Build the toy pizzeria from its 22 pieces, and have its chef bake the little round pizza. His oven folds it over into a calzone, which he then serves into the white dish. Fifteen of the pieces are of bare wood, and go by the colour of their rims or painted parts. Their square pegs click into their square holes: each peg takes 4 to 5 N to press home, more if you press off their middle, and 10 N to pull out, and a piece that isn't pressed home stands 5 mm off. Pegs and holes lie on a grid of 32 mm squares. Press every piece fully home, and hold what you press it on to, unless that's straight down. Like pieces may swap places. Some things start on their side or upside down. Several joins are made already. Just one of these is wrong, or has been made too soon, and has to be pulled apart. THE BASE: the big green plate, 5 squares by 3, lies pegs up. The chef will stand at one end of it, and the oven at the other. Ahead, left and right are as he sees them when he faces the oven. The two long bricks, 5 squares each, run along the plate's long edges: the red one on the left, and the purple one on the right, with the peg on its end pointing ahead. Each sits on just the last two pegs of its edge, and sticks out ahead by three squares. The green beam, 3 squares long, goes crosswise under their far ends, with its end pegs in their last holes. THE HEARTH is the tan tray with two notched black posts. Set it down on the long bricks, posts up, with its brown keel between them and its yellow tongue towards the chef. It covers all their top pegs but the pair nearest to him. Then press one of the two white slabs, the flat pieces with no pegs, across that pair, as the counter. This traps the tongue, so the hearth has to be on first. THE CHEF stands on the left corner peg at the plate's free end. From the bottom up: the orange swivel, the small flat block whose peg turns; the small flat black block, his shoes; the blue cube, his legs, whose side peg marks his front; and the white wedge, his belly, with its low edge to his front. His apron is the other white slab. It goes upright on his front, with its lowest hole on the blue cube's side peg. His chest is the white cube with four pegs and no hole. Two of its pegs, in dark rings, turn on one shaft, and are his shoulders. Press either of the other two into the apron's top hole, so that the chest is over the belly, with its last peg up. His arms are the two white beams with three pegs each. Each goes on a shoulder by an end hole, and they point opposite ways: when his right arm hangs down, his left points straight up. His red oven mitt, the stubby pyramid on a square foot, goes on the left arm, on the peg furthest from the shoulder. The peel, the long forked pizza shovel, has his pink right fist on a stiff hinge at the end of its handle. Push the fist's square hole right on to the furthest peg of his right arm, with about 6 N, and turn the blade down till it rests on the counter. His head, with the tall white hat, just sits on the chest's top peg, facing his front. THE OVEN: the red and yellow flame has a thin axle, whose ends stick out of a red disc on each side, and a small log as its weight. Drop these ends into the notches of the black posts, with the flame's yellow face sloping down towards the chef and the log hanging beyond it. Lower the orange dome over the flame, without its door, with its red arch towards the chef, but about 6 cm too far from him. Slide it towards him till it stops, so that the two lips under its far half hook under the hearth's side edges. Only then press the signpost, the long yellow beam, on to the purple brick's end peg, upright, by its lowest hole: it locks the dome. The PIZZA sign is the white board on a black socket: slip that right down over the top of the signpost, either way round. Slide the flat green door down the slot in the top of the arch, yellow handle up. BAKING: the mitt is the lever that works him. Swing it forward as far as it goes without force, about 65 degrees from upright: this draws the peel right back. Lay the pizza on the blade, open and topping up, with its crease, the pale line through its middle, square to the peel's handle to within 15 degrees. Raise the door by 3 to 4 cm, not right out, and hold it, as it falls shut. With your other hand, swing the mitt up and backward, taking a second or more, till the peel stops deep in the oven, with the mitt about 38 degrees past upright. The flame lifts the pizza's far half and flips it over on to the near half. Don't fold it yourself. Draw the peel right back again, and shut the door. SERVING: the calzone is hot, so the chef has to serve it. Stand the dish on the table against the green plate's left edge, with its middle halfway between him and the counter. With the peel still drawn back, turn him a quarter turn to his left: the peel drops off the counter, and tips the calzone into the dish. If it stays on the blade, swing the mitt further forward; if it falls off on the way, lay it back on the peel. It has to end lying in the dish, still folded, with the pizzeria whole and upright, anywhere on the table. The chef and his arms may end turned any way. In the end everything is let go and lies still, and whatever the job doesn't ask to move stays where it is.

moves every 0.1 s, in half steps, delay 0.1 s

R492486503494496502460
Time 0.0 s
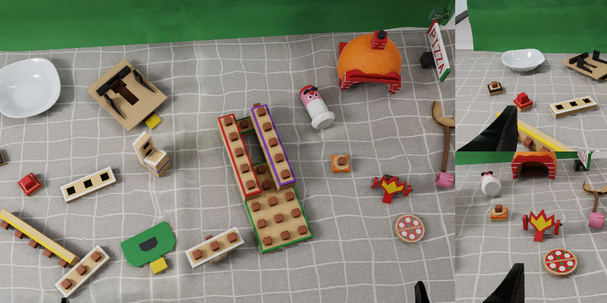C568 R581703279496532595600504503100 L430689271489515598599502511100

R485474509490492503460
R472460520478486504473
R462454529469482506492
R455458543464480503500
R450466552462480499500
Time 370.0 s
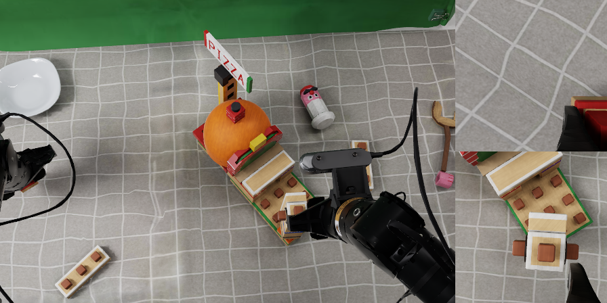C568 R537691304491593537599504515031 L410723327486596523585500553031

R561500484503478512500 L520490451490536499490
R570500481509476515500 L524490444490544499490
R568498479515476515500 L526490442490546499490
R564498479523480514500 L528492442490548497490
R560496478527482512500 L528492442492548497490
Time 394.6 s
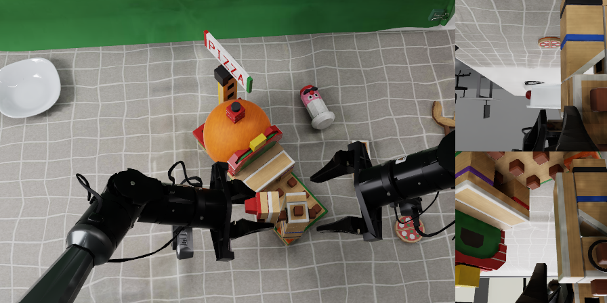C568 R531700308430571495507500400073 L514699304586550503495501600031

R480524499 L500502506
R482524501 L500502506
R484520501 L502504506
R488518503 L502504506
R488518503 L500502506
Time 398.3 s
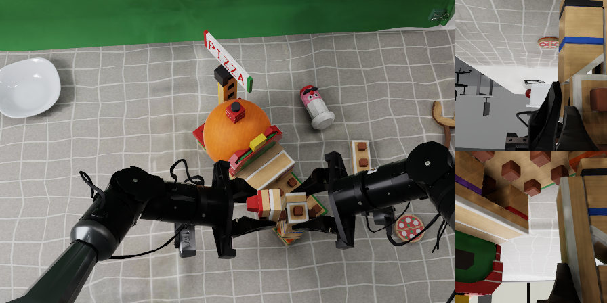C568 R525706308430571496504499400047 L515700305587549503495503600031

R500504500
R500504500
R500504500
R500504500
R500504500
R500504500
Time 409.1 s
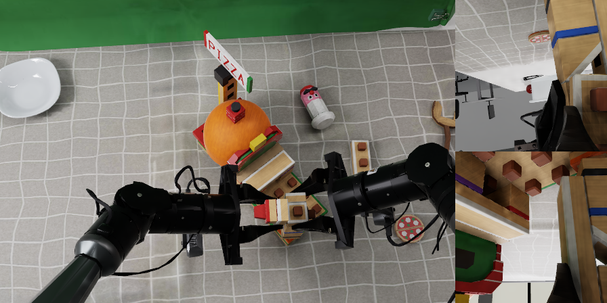C568 R525706308430571497504500400047 L517700305588547511497484599031

R485494491 L517492487
R485494491500496504490 L517490487
R485494491 L517490487
R485494491 L517490487
R484494493 L517490487
R486494493 L517492487
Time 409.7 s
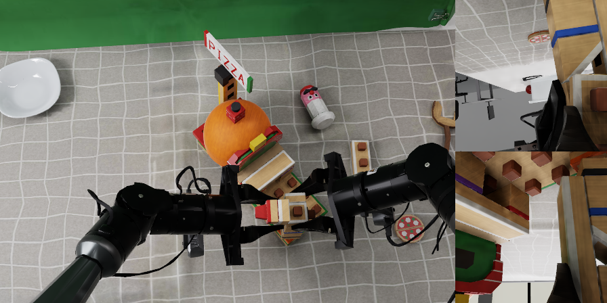C568 R525706308430571497504500400047 L518700305588547511496483599031

R490496495 L511494493
R496500498502498502490 L504498496500502498490
R498500500 L500498498
R502500500502500500490 L496500500500500500490
R502500500 L494500500
L490500499
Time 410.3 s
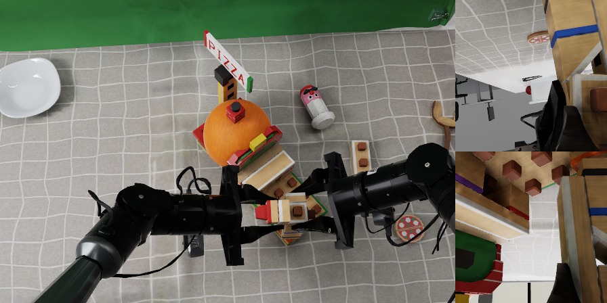C568 R525706308430571497504500400047 L518700305588547511496483598031

L488500499
L492500499
L496500500
hold
L496500500
L496500500
L496500500
L496500500
L494500500
L496500500
L496500500
L496500500
L496500500
L496500500
L496500500
hold
R500500500500500500527
R500500500500500500528
R500498500500500500518
R498486504
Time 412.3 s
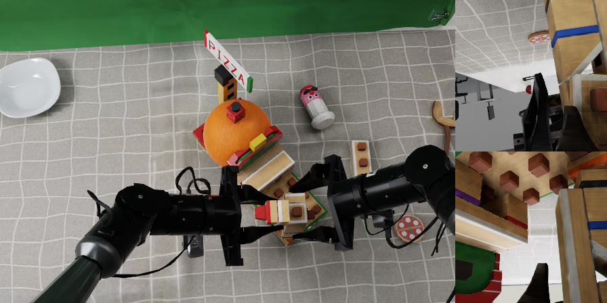C568 R525708308430572496503498400072 L518700304588547511496483599031

R498484504
R498482504
R498482504
R512468505
R528452506
R544436503506498502500
R554420504508498503500
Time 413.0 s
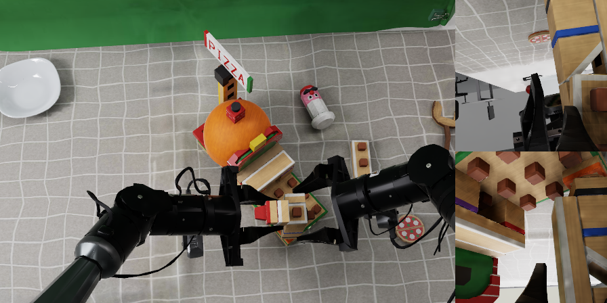C568 R528708307431572495504497400073 L517700304588547511496483599031

R567426493518500501500
R574440481524500498500
R574454475528498496500
R573466465531496494500
R571472459533496492500
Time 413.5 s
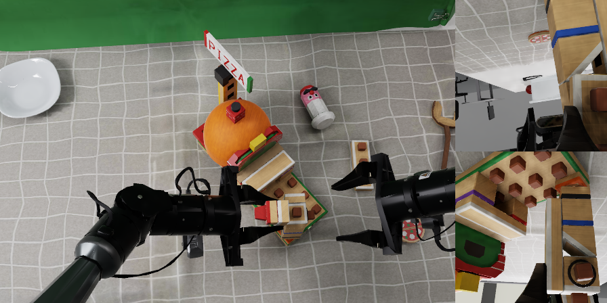C568 R544700304433574505503509401073 L517700304588547511496483599031

R569476455535494491500
R565482457541494487500
R563488459545494483500
R550494474548496477484
R541496491550496476484
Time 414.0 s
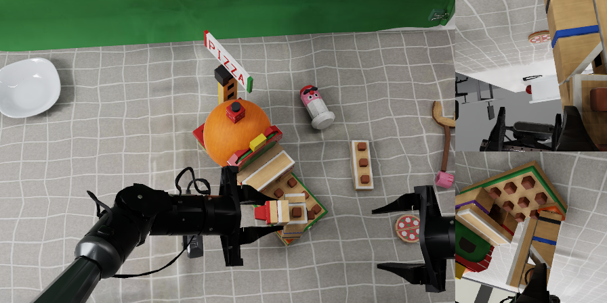C568 R556700295438576518508529405069 L517700304588547511496483599031

R527492518550498474492
R517486535552498474500
R508478549552500476500
R502472552552498476500
R498464554552500478500
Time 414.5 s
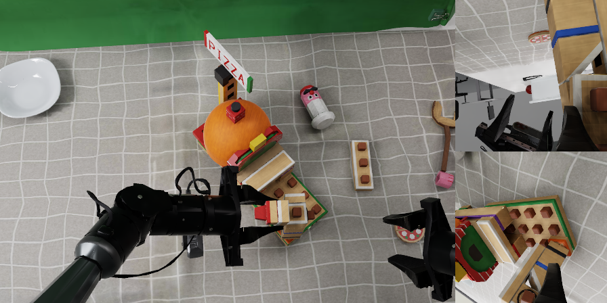C568 R560703298452577542520556419058 L517700304588547511496483599031

R496456554554500480500
R498450552554502480500
R500444550554504480500
R503438546554504480500
R503434542554506480500
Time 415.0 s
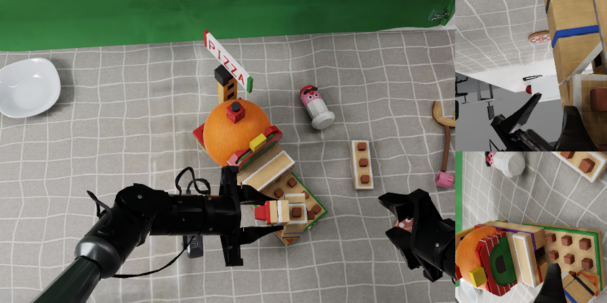C568 R560699307464568564532574440058 L517700304588547511496483599031

R505428536554506480500
R506424532553508482500
R510426529552508478500
R514428525550508476500
R516446525544506469500
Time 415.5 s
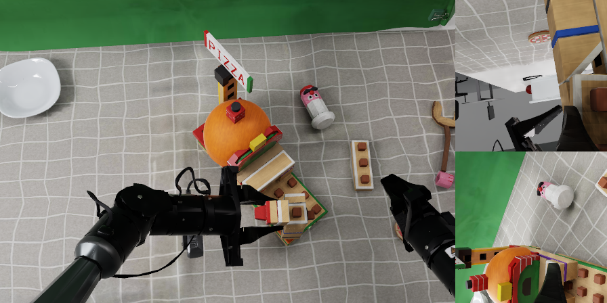C568 R560692312476550583543582463058 L517700304588547511496483599031

R516460527539506463500
R514488529527504460500
R514514531515502457500
R508534529507498456500
R504540528505494454500
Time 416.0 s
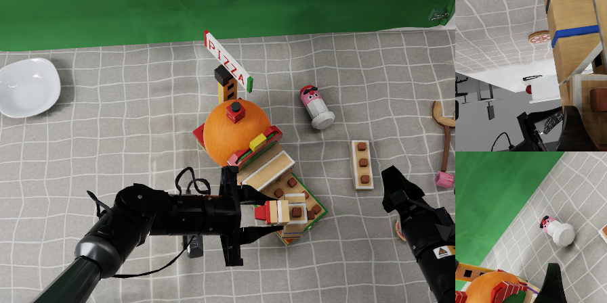C568 R563696317489544589566570473058 L517700304588547511496483599031

R500542526503490454500
R498540524503488454500
R494538522503486454500
R495538520505486456500
R493538520505484456500
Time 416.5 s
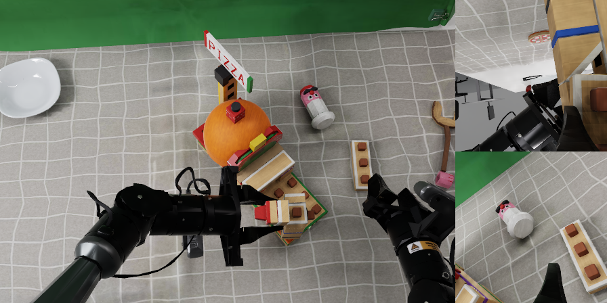C568 R563710320497550587588543478058 L517700304588547511496483599031

R491536517505484456500
R487536515505480458500
R487532513505480460500
R489514511506486474500
R487508511508488478500
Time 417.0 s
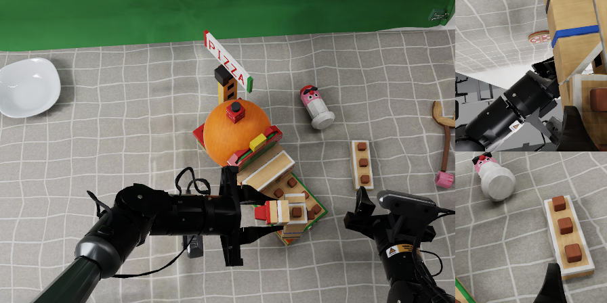C568 R562722320501552585599514490058 L517700304588547511496483599031

R487508511507488480500
R487508511507488482500
R489500511507490486500
R491494517506494494500
R492492523508496499500
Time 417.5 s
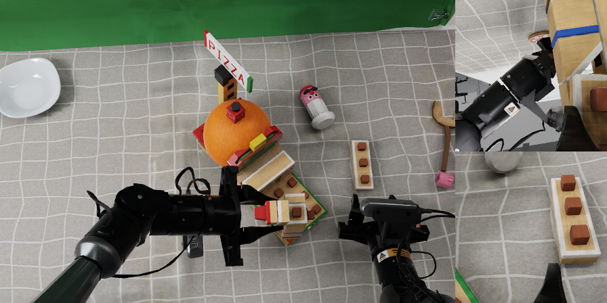C568 R561727320502552585600502497058 L517700304588547511496483599031

R492490527508498501500
R494486532508500503500
R494484534510500503500
R494482532510500505500
R492478525510502505500
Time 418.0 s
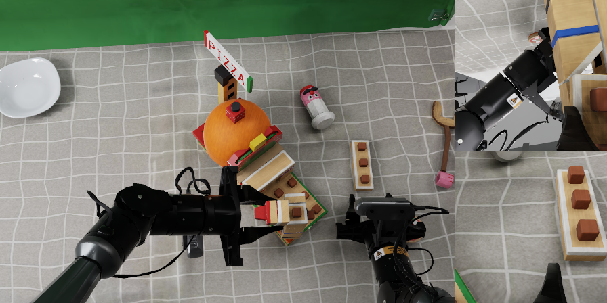C568 R561730321501553585600497500058 L517700304588547511496483599031

R492476523510502507500
R492474522510502507500
R494474522510504507500
R494474522510502507500
R494474522510502507500
R495474520510504507500
R495476520510504507500
R495476520510504507500
R496476522510504507500
R495474520510504507500
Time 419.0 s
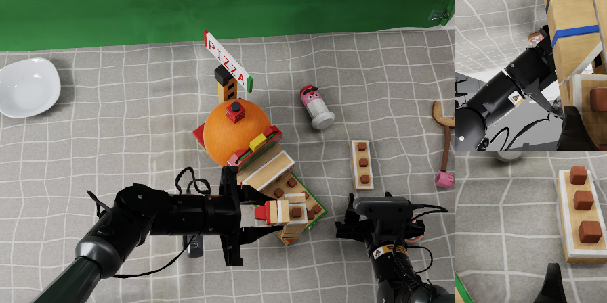C568 R561730322501553585600497501058 L517700304588547511496483599031

R495474520510504507500
R495474520510504507500
R491470537513504509500
R490468549515506513500
R490466553517506513500
R492472550513504511500
R493478546511502509500
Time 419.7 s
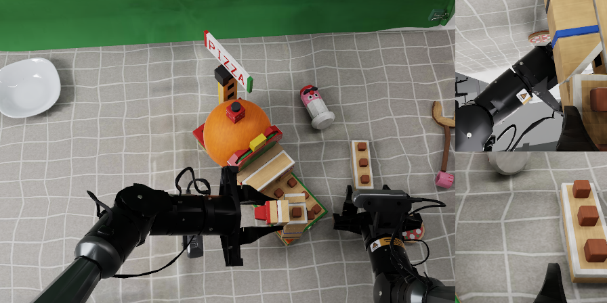C568 R560730326501550587600499499058 L517700304588547511496483599031

R495482542510502507500
R495484538510502507500
R495482536510502507500
R494480534510502507500
R494478534510504507500
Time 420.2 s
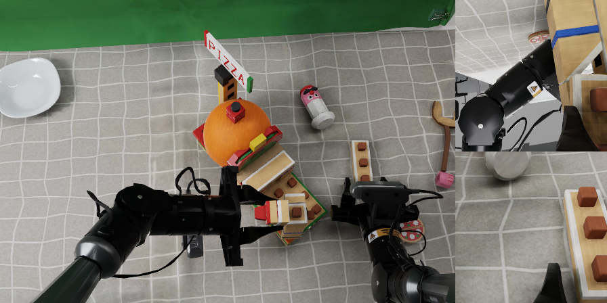C568 R560732330501550586600499500058 L517700304588547511496483599031

R496476532510504507500
R496476528510502507500
R498476524510502507500
R496474522510502507500
R496472522510504507500
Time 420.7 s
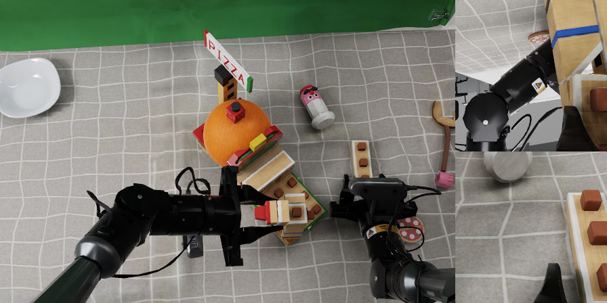C568 R560733331501550587600500500058 L517700304588547511496483599031

R496472522510504507500
R496472522510502507500
R496472522510504507500
R496472522510504507500
R494472522510502507500
R497474520510504507500
R497474520510504507500
R497472520510504507500
R499472520510504507500
R498472522510504507500
R500470524512504507500
R498470524512504507500
R498470524510504507500
R498470522510504507460
R496472522510502507460
